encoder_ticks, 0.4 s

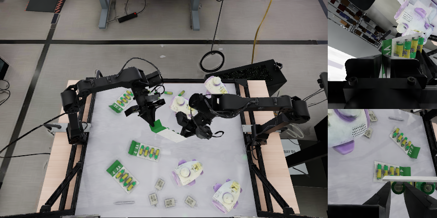R joints -5 84 70 -36 -27 -83, -38 -69 226, -40 60 -69, 18 79 58, 13. L joints 23 109 98 -75 73 50, -8 59 283, -87 -40 -28, 48 -69 -54, 1. Camera -287 16 1031, 42 0 -91, 1 -100 1
1986,3005,2839,1634,1742,1098,13,2314,3292,3166,1200,2882,2620,1

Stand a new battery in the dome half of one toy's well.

1973,3007,2839,1632,1736,1091,0,2316,3291,3168,1198,2882,2623,0
